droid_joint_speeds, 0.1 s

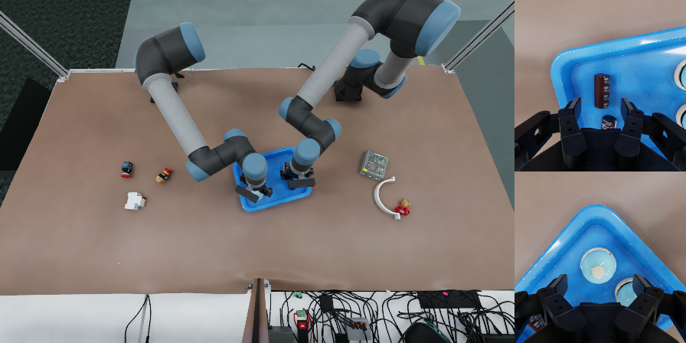R joints -148 -40 57 -106 -90 62, 600 14 83, -1 -1 -100, -49 -87 1, 85. L joints -224 -60 92 -121 -90 -49, 553 181 92, -1 1 -100, 9 -100 -1, 53. Camera 828 35 938, -34 -2 -94, -1 100 -2

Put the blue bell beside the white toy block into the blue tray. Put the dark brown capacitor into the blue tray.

[0.00, -0.01, 0.01, -0.01, 0.00, 0.00, 0.00, 0.00, 0.00, -0.01, 0.01, 0.00, 0.00, 0.38]
